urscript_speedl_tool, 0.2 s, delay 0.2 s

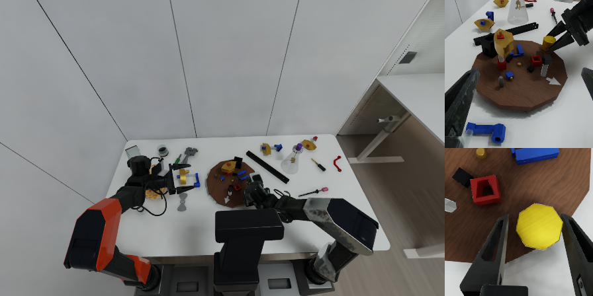R 107 773 367, -21 69 69, 96 1 28, 45. L -140 645 369, 95 19 27, 27 -1 -96, 91. Camera 831, -2 79 62, 100 2 0

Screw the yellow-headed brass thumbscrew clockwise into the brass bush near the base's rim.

speedl(in_tool([0.002, 0.002, -0.001, 0.50, 0.00, -0.50]), a=5) # right
rq_move(127) # right
speedl(in_tool([0.000, 0.000, 0.000, 0.00, 0.00, 0.00]), a=5) # left
rq_move(0) # left
